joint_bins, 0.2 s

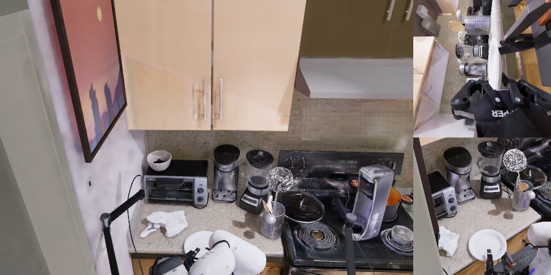R joints -31 -65 140 -144 -20 121 63, 233 192 22, 85 -52 4, 4 -1 -100, 46. Camera -934 46 1397, 87 7 -49, 8 -100 0

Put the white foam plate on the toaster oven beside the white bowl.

127 127 128 127 127 130 127 142
